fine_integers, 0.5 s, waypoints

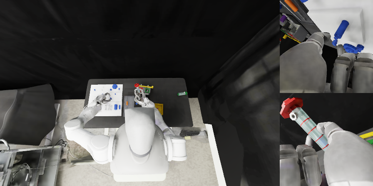R 522 13 194, 93 10 36, 3 -98 20, 21, tips -39 -81 196, -38 -109 196, -19 -77 100, 0 -79 94, 19 -84 81. L 476 328 72, 21 -53 -82, 93 36 0, 27, tips -43 80 196, -41 114 196, -17 76 101, 2 78 95, 22 81 85. Camera 48 -4 1268, 37 0 -93, -1 -100 -1
52219,1268,19448,17053,2735,25170,2078,-3882,-8108,19597,-3777,-10900,19583,-1893,-7673,9978,-22,-7905,9386,1934,-8424,8125,47639,32828,7161,14667,21500,-4598,2727,-4259,8050,19566,-4066,11399,19638,-1651,7619,10133,189,7808,9482,2160,8087,8493

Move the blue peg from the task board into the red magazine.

52211,1283,19446,17054,2730,25172,0,-3899,-8071,19616,-3766,-10869,19571,-1894,-7673,9978,-20,-7901,9389,1934,-8424,8125,47719,32550,4764,14656,21510,-4625,3006,-4211,8136,19527,-4065,11397,19637,-1651,7619,10133,189,7809,9482,2159,8087,8493
